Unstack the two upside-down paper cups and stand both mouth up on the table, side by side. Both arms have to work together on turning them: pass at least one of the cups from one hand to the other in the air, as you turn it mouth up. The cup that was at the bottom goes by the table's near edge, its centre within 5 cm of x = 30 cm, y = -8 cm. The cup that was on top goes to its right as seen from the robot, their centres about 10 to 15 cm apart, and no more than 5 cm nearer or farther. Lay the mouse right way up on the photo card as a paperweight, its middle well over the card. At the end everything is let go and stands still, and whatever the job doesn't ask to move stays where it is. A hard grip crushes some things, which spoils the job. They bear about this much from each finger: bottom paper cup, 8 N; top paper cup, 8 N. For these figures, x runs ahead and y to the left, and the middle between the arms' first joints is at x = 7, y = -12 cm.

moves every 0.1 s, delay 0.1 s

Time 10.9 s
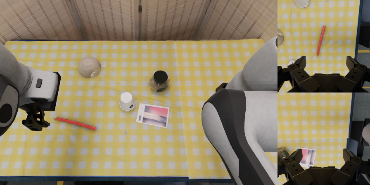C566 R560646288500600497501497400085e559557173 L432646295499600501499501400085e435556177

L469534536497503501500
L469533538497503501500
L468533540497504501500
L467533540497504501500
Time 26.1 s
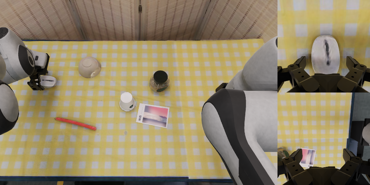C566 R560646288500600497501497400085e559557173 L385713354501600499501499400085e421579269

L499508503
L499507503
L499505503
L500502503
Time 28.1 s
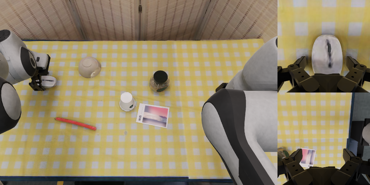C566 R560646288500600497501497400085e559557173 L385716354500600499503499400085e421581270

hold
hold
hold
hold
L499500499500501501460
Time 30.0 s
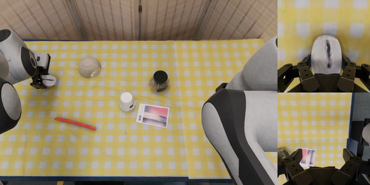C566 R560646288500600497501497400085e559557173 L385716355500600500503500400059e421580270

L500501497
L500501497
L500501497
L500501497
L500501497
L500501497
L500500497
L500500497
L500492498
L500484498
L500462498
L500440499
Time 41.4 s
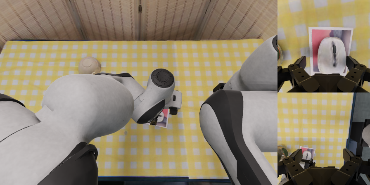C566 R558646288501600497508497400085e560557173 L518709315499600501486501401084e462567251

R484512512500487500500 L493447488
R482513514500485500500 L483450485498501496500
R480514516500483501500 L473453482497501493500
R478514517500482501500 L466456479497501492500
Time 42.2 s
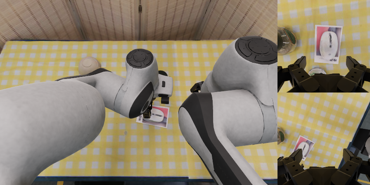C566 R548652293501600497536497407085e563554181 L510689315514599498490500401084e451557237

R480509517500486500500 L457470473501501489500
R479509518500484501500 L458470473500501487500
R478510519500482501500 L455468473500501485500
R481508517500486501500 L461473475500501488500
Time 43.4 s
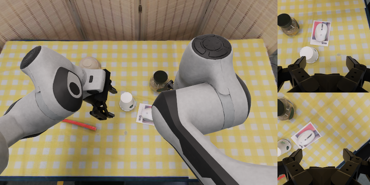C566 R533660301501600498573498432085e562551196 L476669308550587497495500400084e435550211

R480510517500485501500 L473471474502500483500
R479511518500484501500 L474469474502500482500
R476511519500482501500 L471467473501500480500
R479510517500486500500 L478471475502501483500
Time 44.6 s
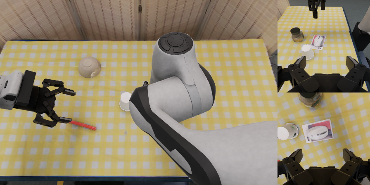C566 R518667308501600499595499468085e558550211 L446651299581559500502498400084e426551202

R479511517500485500500 L476471485503502484500
R477512519500483500500 L475472485503503483500
R475513520501482500500 L472472485502503482500
R470516523501478500500 L472475486502503484500
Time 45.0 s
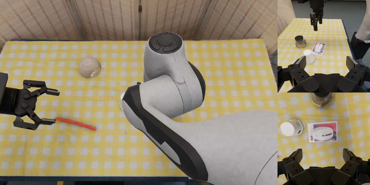C566 R514669311501600498598499482085e555550216 L436644296588547503505498400084e424551202

R467519524501475500500 L475478488502503485500
R464520526501472500500 L487484491503504489500
R463521527501471500500 L497489493503504492500
R462522528500471500500 L505491495504504494500
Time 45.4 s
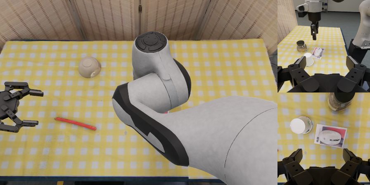C566 R506673314500600499600500504085e552552223 L428640294592540504506496400084e423551207

R462522528500471500500 L508491494504504495500
R462522529501471500500 L509490494505504495500
R463521528501473500500 L509489494505504495500
R472517523501479500500 L509489494505504495500
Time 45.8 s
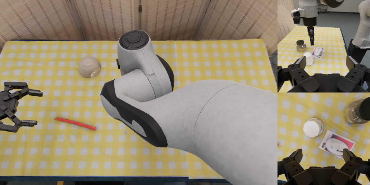C566 R495679320500600499594500534085e547555232 L428641294592539503505496400084e423551208

R477519519501484500500 L509489494505504495500
R483519517501488500500 L509489494505504495500
R486519514502489500500 L509489494505504495500
R487518513502491500500 L509489494505504495500
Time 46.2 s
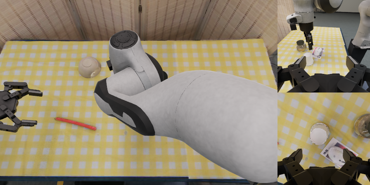C566 R491683323500600498589501546085e544558238 L428641294592540503505496400084e423551208

R488515511501493500500 L509489493504504495500
R490513510501494500500 L508491495504503495500
R491512510501496500500 L505493497503501497500
R492512510502496500500 L504495499502500497500
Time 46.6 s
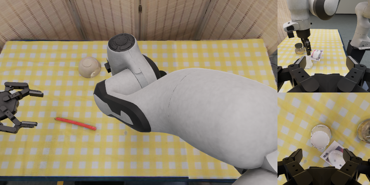C566 R490686324500600498587501550085e543559241 L429639293593537501502498400084e423551208

R493513509502497500500 L503495499
R493513508502497500500 L503495499
R493511507501497500500 L503495499
R494508507 L503495500
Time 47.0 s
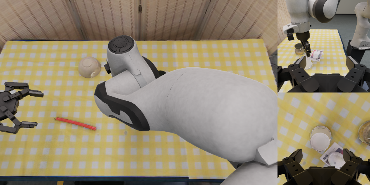C566 R489689324500600499586500550085e542560242 L429639293593537501502498400084e423551208

R494506507 L503495500
R494504508 L503496500
R494503508 L503496501
R494503508 L503497501
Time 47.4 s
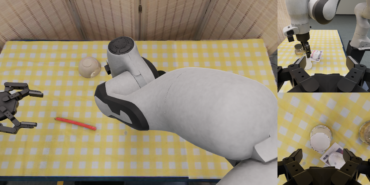C566 R489690324501600498586500551085e542561243 L429639293593536501502498400084e423551208

R494504508 L503497501
R494504508 L503497501
R494504508 L503497501
R494504508 L503497501
R494504508 L503497500
R494504507 L503499500
R496503504 L502500499
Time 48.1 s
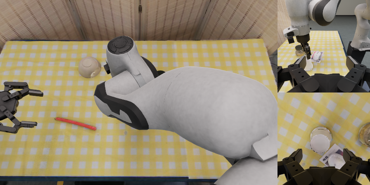C566 R488690325500600499586500552085e541561244 L430638293594535501502499400084e423551208

R498502502 L502500499
hold
hold
R501498499
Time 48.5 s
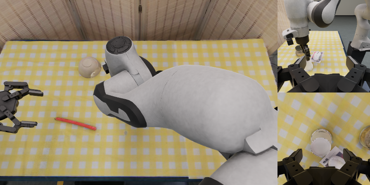C566 R487691326500600499585500553085e541562245 L430638293594535501502499400084e423551208

R501498499
R501498499
R501498499
R501498499
R501498499
R501498499
R501498499
R501498499
R501498499
R501498499
R500501499500500500474
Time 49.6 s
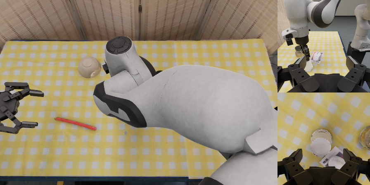C566 R487691326500600499585500553085e541562245 L430638293594534501502499400084e423551208

R498504499500500500474
R497507499500500500475
R496510499500500500488
R496511499
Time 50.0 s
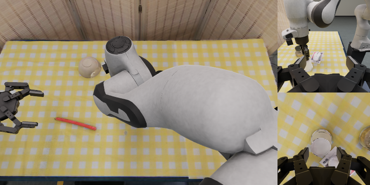C566 R487691326500600500585500553059e541562245 L430638293594534501502499400084e423551208

R496514499
R497517499
R497518500
R498519500
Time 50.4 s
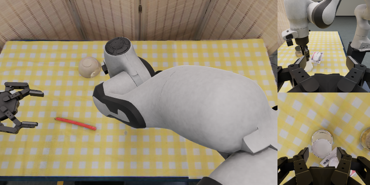C566 R486692326500600500584500554059e540562246 L430638293594534501502499400084e423551208

R498519500
R498518500
R498518500
R498519500
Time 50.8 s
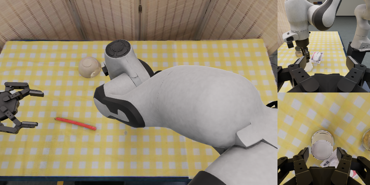C566 R486695326500600500584500554059e539563247 L430638293594534501502499400084e423551208

R498518501
R498518501
R499518501
R499518501
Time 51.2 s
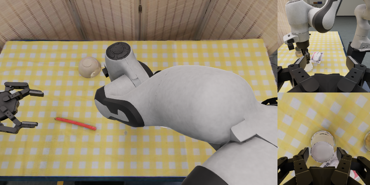C566 R486697326500600500584500554059e539564248 L430638293594534502502499400084e423551208

R499518501
R499519501
R499518501
R499518502500503500500
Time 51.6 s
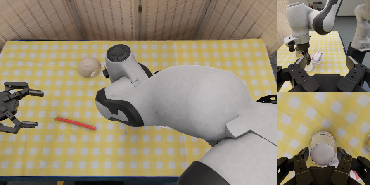C566 R486700326500600500584500555059e538565250 L430638293594535502502500400084e423551208

R499519502500503500500
R500518502500503500500
R500518502500503499500
R500519502500503499500
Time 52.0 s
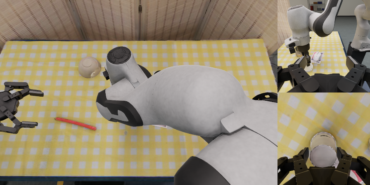C566 R486702326499600500584501555059e538566251 L430638293594535502502500400084e423551208

R500516502500503499500
R500516502500503500500
R500515502500503500500
R500515502500503500500
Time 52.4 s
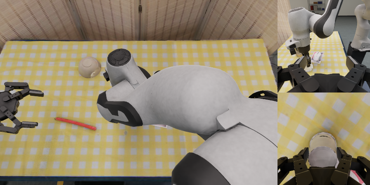C566 R486704326500600500584500555059e537567252 L430638293594535502502499400084e423551208

R501516502500503499500
R501516502500503499500
R501516502500503499500
R501517502500503499500
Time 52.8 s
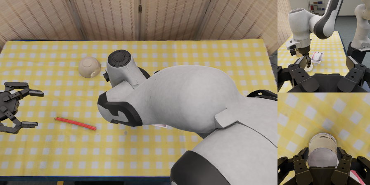C566 R486705326499600500584500555059e537568252 L430638293594535502502499400084e423551208

R501517502499503499500
R501517502499503499500
R500500500500500500500
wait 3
R500494500
R500488500
R500473500
R501461499
R502450497
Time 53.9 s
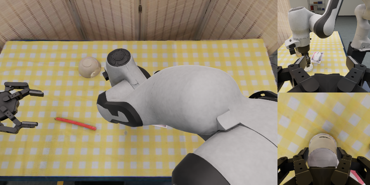C566 R485702327499600502584500555059e538566251 L430638293594535502502500400084e423551208

R503445496
R504451495
R504460494497501500500
R503477494496501501500
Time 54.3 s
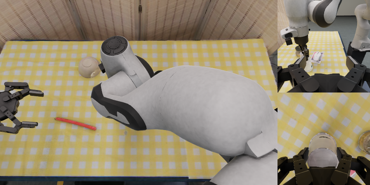C566 R485685328501600504583497556059e541561243 L430638293594535502502500400084e423551208

R502491494496501501500
R501500494496501502500
R500503494496501502500
R500503494496501501500
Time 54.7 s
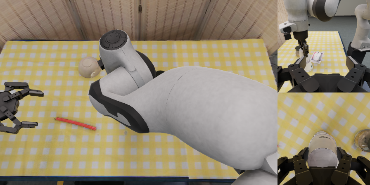C566 R485682327501600504583497556059e542559241 L430638293594535502502499400084e423551208

R500503494496501501500
R500503494496501501500
R501503494496501501500
R501503494496502501500
R501503494496502501500
R501503494496502501500
R501503494496502501500
R501503494496502501500
R500503496496501501500
R500502498
hold
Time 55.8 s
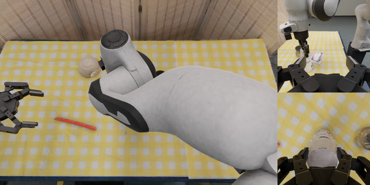C566 R486683326500600501584499554059e542559241 L430638293594535502502499400084e423551208

hold
R498501501
R498501501
R498501501
R499501502
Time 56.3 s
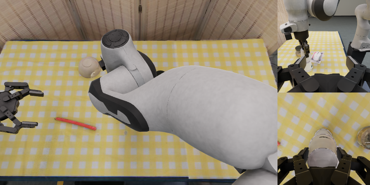C566 R486683326500600500584500555059e543559241 L430638293594535502502499400084e423551208

R499501502
R499501502
R499501502
R499501502
R499498501499501503500
R499495500498501506500
R500488499497502513500
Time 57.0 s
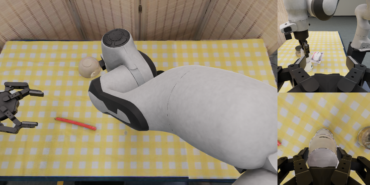C566 R485682325497600499584503554059e543559241 L430638293594535502502499400084e423551208

R501480498496502518500
R503473497496503521500
R506467496496504522500
R508466491495504522500
